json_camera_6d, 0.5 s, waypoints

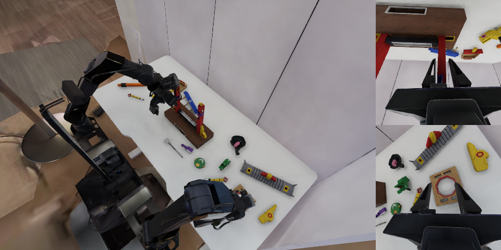R 209 300 807, 65 -2 76, 35 89 -28, 56. L -69 -116 1011, 40 26 88, -65 -59 47, 33. Camera 900, 0 -57 -82
{"right": {"position": [0.209, 0.300, 0.807], "rotation": [0.678, -0.446, -0.584, 0.350, 0.895, -0.276], "gripper": 0.056}, "left": {"position": [-0.069, -0.116, 1.011], "rotation": [-0.646, 0.761, 0.066, -0.652, -0.594, 0.471], "gripper": 0.033}}

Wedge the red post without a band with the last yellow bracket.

{"right": {"position": [0.299, 0.382, 0.798], "rotation": [0.453, -0.708, -0.542, 0.525, 0.703, -0.479], "gripper": 0.057}, "left": {"position": [-0.069, -0.116, 1.011], "rotation": [-0.645, 0.761, 0.067, -0.652, -0.594, 0.471], "gripper": 0.034}}
